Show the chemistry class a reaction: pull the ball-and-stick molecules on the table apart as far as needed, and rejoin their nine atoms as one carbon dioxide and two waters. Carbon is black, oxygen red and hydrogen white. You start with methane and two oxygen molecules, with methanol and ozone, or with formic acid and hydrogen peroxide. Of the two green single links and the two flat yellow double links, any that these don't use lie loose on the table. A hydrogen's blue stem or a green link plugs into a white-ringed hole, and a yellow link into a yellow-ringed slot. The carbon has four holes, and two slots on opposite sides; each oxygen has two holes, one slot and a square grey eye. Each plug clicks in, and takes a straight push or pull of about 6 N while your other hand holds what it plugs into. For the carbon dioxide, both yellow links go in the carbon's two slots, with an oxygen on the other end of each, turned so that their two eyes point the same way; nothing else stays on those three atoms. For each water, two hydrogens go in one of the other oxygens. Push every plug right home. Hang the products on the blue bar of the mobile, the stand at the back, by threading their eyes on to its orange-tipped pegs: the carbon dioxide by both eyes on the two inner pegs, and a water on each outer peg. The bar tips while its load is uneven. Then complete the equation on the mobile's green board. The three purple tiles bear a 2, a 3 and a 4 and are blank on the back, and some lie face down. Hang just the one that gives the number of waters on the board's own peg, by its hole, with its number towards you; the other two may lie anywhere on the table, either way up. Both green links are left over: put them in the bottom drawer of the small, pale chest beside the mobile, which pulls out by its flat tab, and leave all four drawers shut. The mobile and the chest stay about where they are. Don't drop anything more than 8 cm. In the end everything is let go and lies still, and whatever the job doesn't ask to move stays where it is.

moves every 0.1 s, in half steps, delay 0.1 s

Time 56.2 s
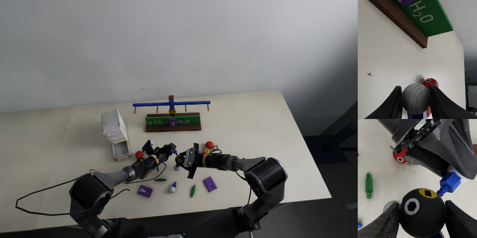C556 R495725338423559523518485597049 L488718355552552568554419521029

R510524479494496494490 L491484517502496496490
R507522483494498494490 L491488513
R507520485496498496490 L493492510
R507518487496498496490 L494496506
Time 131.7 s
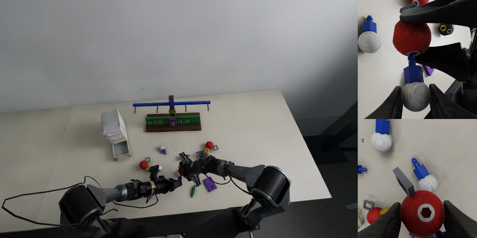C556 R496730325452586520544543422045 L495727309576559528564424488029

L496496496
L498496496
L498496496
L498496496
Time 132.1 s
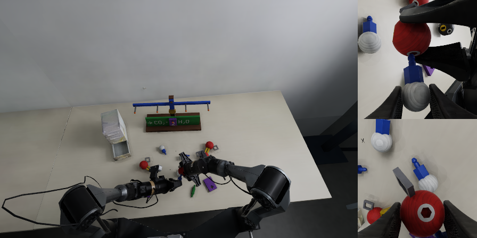C556 R496729325452585520544543422045 L495727309576559528564424488029

L498496496
L498496496
L498496496
L498498496
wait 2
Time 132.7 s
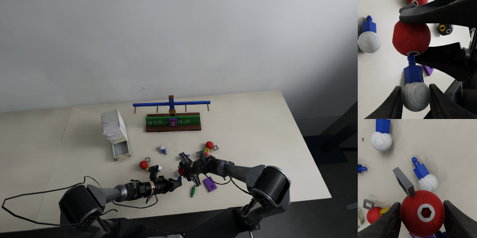C556 R496729325452585520545543422045 L495727309576559528563424488029

hold
hold
hold
hold
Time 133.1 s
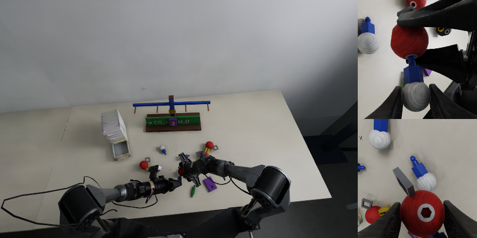C556 R496729325452586519545543422045 L495726309576558528563423487029

L496504496
L496504494
L496502494
L498500494500498500490
L500500498
L500502502
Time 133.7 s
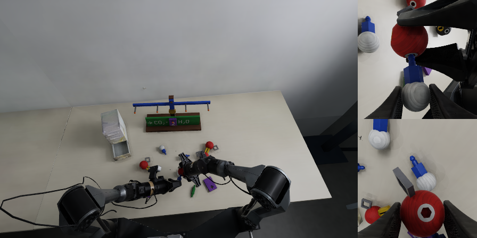C556 R496730324452586519545543422045 L494726309576558529563423487029

hold
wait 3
L498502498
L496500494
L496502494
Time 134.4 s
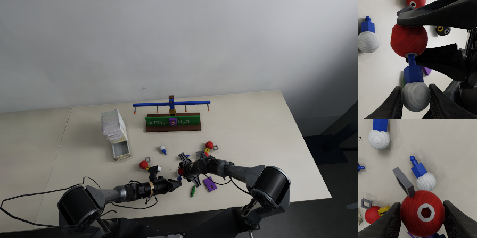C556 R496730324452586519545543422045 L494726309576558529563423487029

L498504494498498502490
L500506494
L500506496
L498506498
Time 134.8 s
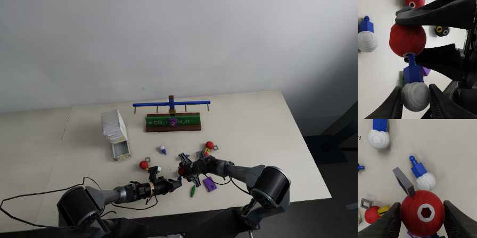C556 R496730324452586519545543422045 L495726308577557530562423488029

L498506498
L498506498
L498506498
L498504498
hold
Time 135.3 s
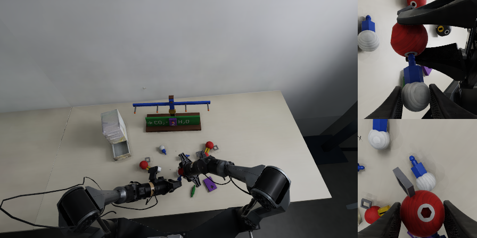C556 R496730324452586519545543422045 L494726308576558530563423488029

hold
hold
hold
L502500500
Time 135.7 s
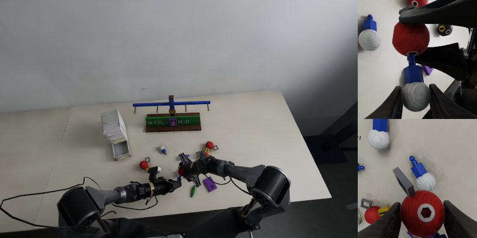C556 R496730324452586519545543422045 L494726308576558530563424489029

L502502502498504500490
L504502504
L504502504
L504504506
L501504510
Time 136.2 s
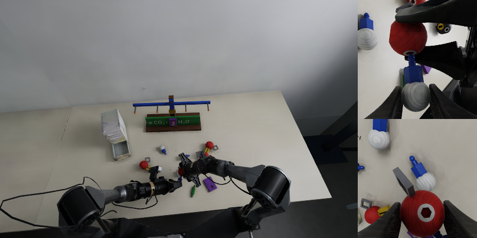C556 R496730324452586519545543422045 L495726308576558528563423488029

L501504510
L500504506
L500504504
L500504504
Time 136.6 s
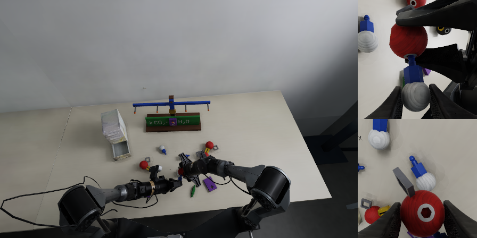C556 R496730324452586519545543422045 L495726309576558528563423488029

L500504504
hold
hold
hold
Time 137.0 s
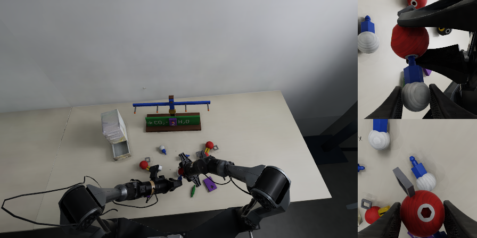C556 R496730325452586519545543422045 L495726309576559528563423488029

hold
L500502502
R498500498 L500502504
L501502508
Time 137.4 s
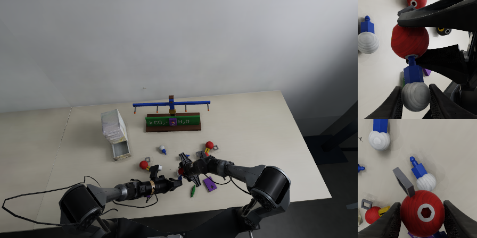C556 R496730325452586519545543421045 L495726309577558527563423488029

L503504512
R497502488498498500490 L504500522500496500490
R498504478494496498490 L504496528500492498490
R499508464488494495490 L501490534502488498490
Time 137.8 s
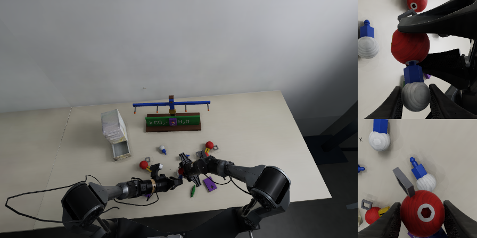C556 R496730325452586519545543422045 L496727311577558527563423488029

R500512446485490493490 L503486544502486496490
R503512438481488492490 L500480550502484494490
R504514426477486490490 L500476558505480492490
R504514428479486490490 L498476556503480492490
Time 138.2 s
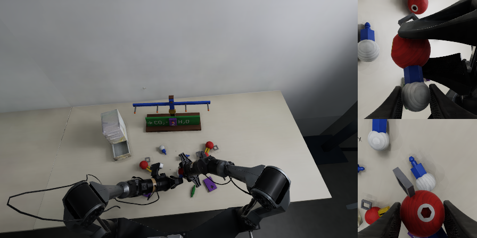C556 R496730324453586519545542421045 L496727312576558528563423488029

R504514428479486490490 L498476554503482492490
R502510446485488493490 L499482542502484494490
R501508458488490495490 L498486532502488496490
R500506468490492497490 L498488526500490496490
R500504476494494498490 L498490522500492498490
R500502480494496498490 L499494518500494498490
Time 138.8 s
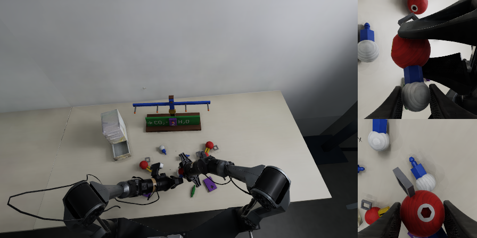C556 R496730325453586519545543421045 L496727312576558528563423488029

R499502486496498500490 L499494514
R499502492 L499496510500496500490
R498500496500498500490 L498498506
R498498500502500500490 L498500502500498500490
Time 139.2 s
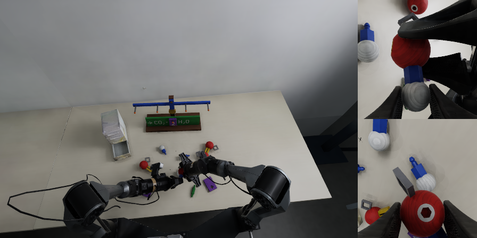C556 R496730325452586519545543422045 L496727312576558528563423488029

R498498504 L498502500
hold
hold
hold
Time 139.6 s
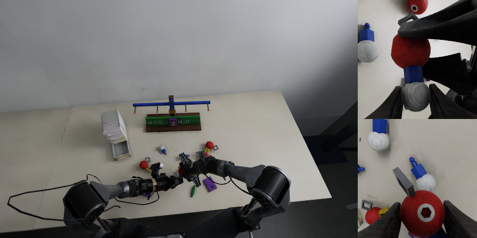C556 R496730325453586519545542421045 L496727312576558528563423488029

hold
L500502500500500500515
L500502500500500500515
L486492495498500500513
L475480490
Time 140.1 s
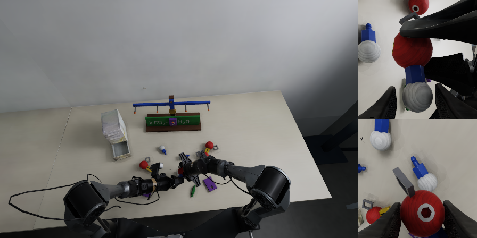C556 R495729325452586520545543422045 L496728313576558528563423488042

R502502498 L456468495502498502500
R502502498 L444464502504496506500
L447476532507488513500
L457490559511482517500
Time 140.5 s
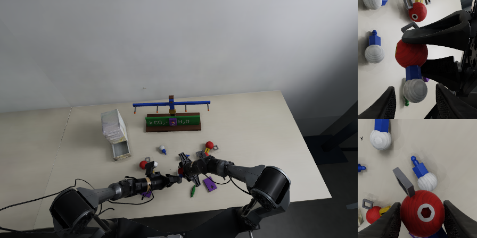C556 R495729325452586519545543421045 L490722314575558531564423489043

L471496570513480517500
L474494582513480517500
L473498588513478517500
L471504590511476519500
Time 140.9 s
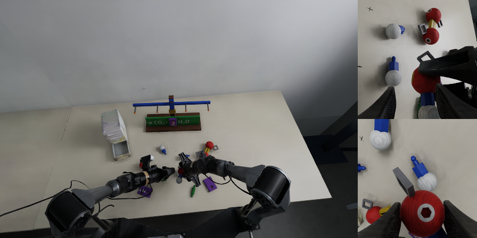C556 R495729325452586519545543421045 L485722325566562542571430492043

L465506588508474521500
L461506587504472522500
L462506583502474522500
L458508581500474522500
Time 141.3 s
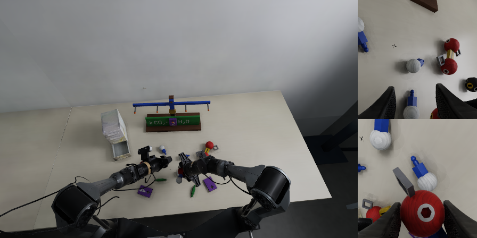C556 R495729325452586519545543421045 L480723341551567554579439502043

L452510579498474524500
L455510569496476522500
L451514566492474523500
L447516566488472525500
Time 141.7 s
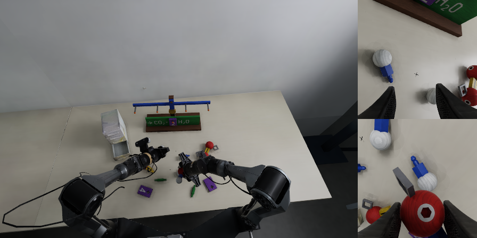C556 R495729325452586519545543421045 L474725352537572559584447513043

L454514553488478519500
L452516546481478519500
L450522544474478520500
L466516529479484514500
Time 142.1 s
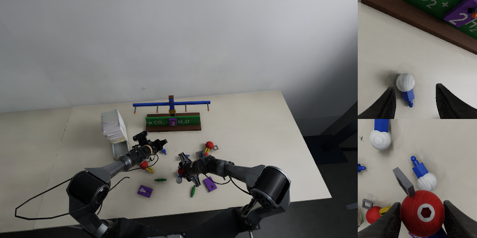C556 R495729325452586519545543421045 L467729361520580557586458528043

L471518518473486512500
L473522516467488510500
L481524513457490507500
L488524503454494502500
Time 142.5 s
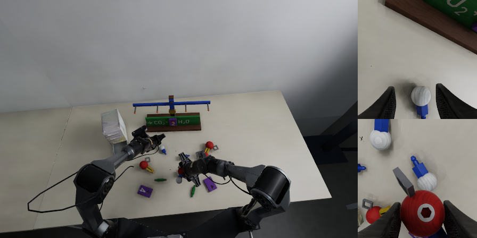C556 R495729325452586519545543421045 L463733366510589544585469542043

L503518492452500494500
L513512487453504490500
L519502485461508487500
L519496485469510488500
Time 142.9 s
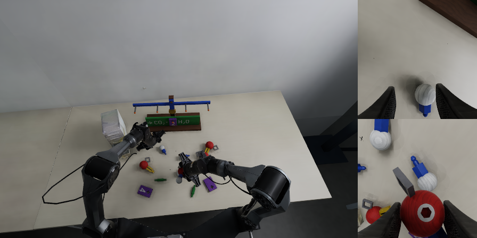C556 R495729325452586519545543421045 L464736366514597518584478550043

L515494487477510488500
L513494489481508490500
L513492489483508491500
L513490489483508491500
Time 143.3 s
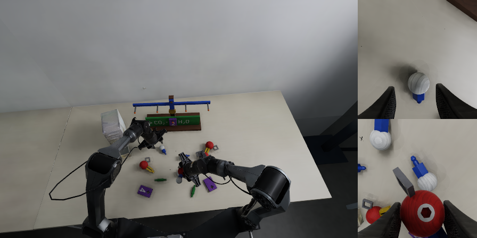C556 R495729325452586519545543421045 L467735364521597508584478549043

L509490491488506493500
L502492494492504497500
L498494496
L496494498
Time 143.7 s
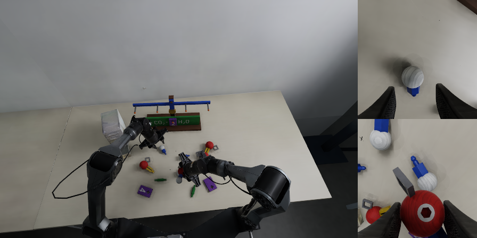C556 R495729325452586519545543421045 L469735364525597502585477548043

L494494498
L494494498
L496496498
L496496500
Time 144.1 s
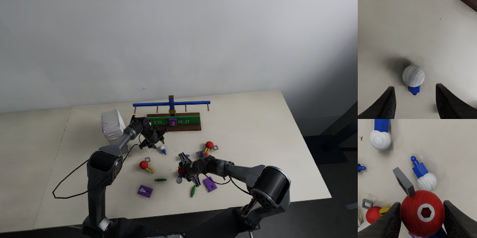C556 R495729325452586519545543421045 L469734363525597500585478548043

L498496502
L498496502
hold
hold
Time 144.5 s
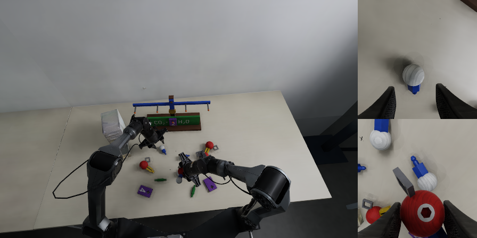C556 R495729325452586519545543421045 L469734363525597500585478548043

hold
L502516500
L508530501
L510540501502502500500
L510544499
L510540497
L512532497
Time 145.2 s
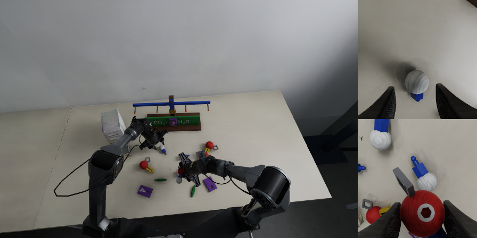C556 R495729325452586519545543421045 L469738364524597500585478547043

L512528499
L514526499
L514528497
L514528497
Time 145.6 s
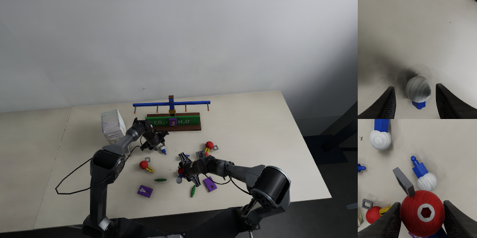C556 R495729325452586519545543421045 L469742364524597500586479547043

L512522497
L510516495
L510512495
L510512495
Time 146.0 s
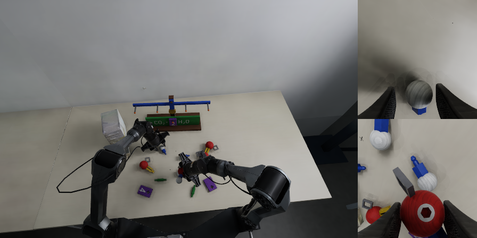C556 R495729325452586519545543421045 L470743364524597501586479547043

L510510495
L508510497
L506510496
L504506498
L502504498
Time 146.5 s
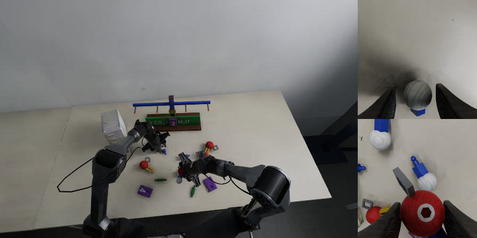C556 R495729325452586519545543421045 L471744363525597500586478547043

hold
L500500500500500502460
L500500500500500502460
L500498500500500500472
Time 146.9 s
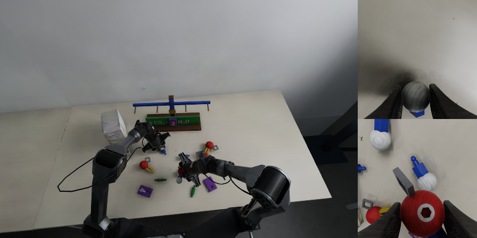C556 R495729325452586519545543421045 L471745363525597500586478547029

L498498500500500500472
L498500500500500502472
L498500502
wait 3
L500488500
L500476500
